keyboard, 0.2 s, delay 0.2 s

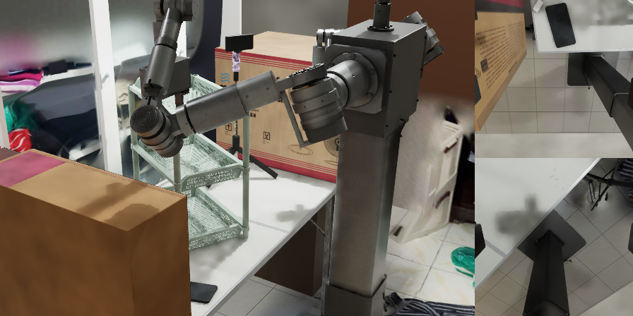R 301 731 2158, 0 100 -1, 98 0 22, 80. L -183 523 1499, 2 100 1, 55 -2 83, 80. Camera 1097, 0 39 92, 100 0 0

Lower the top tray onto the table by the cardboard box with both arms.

R> a28 r13 w13 i4 q1 j1 L> d1 f1 w1
